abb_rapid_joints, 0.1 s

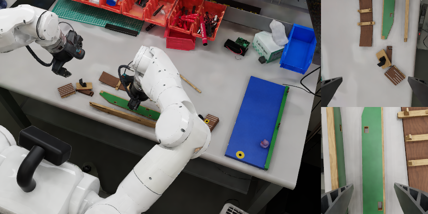R joints 31 -73 -39 -81 67 32 54, 457 8 57, -1 25 -97, 100 9 1, 51. L joints -56 -33 27 -110 -19 54 -89, 406 224 233, 29 4 -96, -95 -12 -29, 83. Camera -101 -397 1181, 45 24 -86, 48 -88 0
T_ROB_R: MoveAbsJ [31.0,-73.2,-38.9,-81.0,67.2,32.1,53.8], vmax, fine, tool0;
T_ROB_R: g_MoveTo 51.4;
T_ROB_L: MoveAbsJ [-55.8,-33.2,27.1,-109.6,-19.2,54.2,-89.4], vmax, fine, tool0;
T_ROB_L: g_MoveTo 82.5;

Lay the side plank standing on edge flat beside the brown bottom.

T_ROB_R: MoveAbsJ [29.9,-74.3,-38.6,-79.7,67.6,32.1,53.8], vmax, fine, tool0;
T_ROB_R: g_MoveTo 50.5;
